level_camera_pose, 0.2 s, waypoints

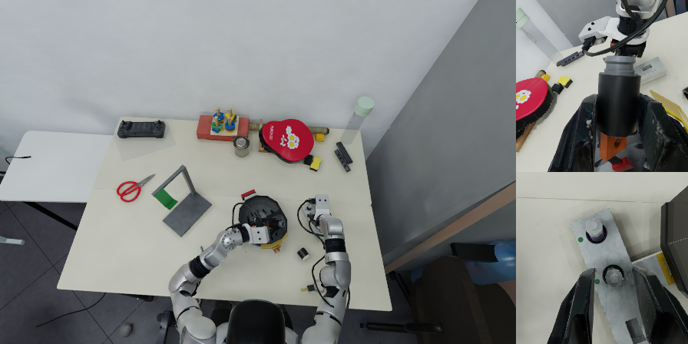R 245 1007 379, -4 85 52, 100 4 2, 29. L 74 872 296, 88 28 38, 20 49 -85, 28. Camera 1061, 2 87 49, 100 -2 0
R561752345496585552600504502029 L518718324588528538520549415028

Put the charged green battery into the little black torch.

R561754345496585552600504501001 L518718324588528538520549415014
